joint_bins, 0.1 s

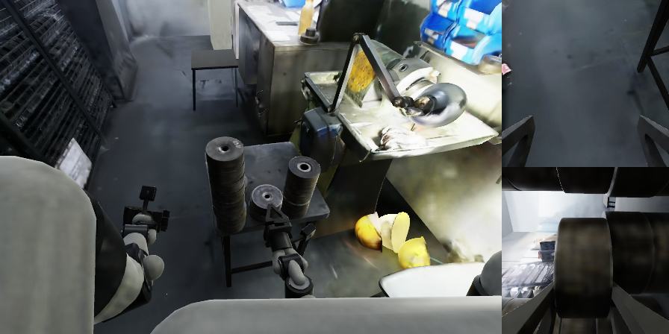R joints 28 2 -15 -90 78 -5 -26, 516 -39 102, 98 17 2, 2 0 -100, 41. L joints -12 4 26 -41 -23 -1 -15, 577 361 -1, 75 10 -66, -2 -98 -18, 89. Torso joints 553. Base. Camera 64 58 723, 72 -5 -69, -3 -100 4

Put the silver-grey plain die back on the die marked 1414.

127 128 128 127 128 128 127 230 128 128 128 128 128 128 128 253 128 128 128 128
